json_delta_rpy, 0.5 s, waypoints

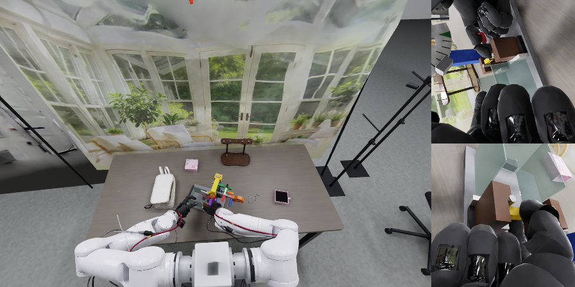R 428 18 64, 85 53 -2, -1 6 100, 7, tips -9 -142 202, -1 -148 191, -10 -118 108, 4 -116 106, 15 -113 97. L 369 97 141, 17 -99 -3, 70 14 -70, 73, tips -46 115 200, -27 198 196, -8 128 111, 4 125 96, 20 119 86. Camera -103 -8 1268, 65 -3 -76, -5 -100 -1

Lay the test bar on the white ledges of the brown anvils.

{"right": {"position": {"x": 0.1, "y": 0.1, "z": 1.2}, "grip": 0.19, "thumb": {"thumb_x": -3.7, "thumb_y": 3.8, "thumb_z": 1.8}, "index": {"index_x": -2.2, "index_y": -5.4, "index_z": 3.6}, "middle": {"middle_x": 0.1, "middle_y": 0.1, "middle_z": 0.1}, "ring": {"ring_x": 0.1, "ring_y": 0.0, "ring_z": 0.1}, "little": {"little_x": -0.2, "little_y": -0.1, "little_z": -0.2}}, "left": {"position": {"x": -0.2, "y": -0.2, "z": 0.0}, "grip": 0.81, "thumb": {"thumb_x": 0.8, "thumb_y": 0.5, "thumb_z": 0.1}, "index": {"index_x": 0.7, "index_y": -0.8, "index_z": 0.0}, "middle": {"middle_x": -0.2, "middle_y": 0.1, "middle_z": -0.2}}}
